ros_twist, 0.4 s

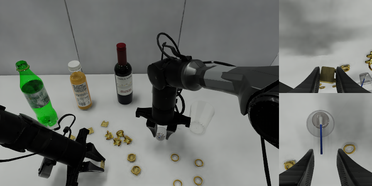R 339 -90 70, -2 -2 -100, -27 -96 3, 29. L 252 84 45, 9 -60 -80, 99 -3 14, 21. Camera -8 -31 561, 72 1 -69, 1 -100 0

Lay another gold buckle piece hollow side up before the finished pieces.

right_twist: {linear: {x: 0.002, y: -0.003, z: -0.034}, angular: {x: 0.00, y: -0.01, z: 0.00}}
right_gripper: {position: 0.030}
left_twist: {linear: {x: 0.001, y: -0.032, z: -0.038}, angular: {x: -0.22, y: 0.26, z: -0.02}}
left_gripper: {position: 0.017}
